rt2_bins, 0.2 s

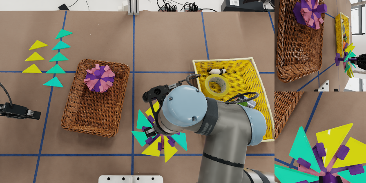R 283 -111 184, 0 -1 -100, 37 -93 0, 27. L 329 322 213, -8 -86 -50, -5 -49 87, 30. Camera 189 -19 812, 35 -1 -94, -1 -100 1

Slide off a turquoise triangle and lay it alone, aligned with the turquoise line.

0 145 172 128 128 128 162 254 128 128 128 128 128 128 168
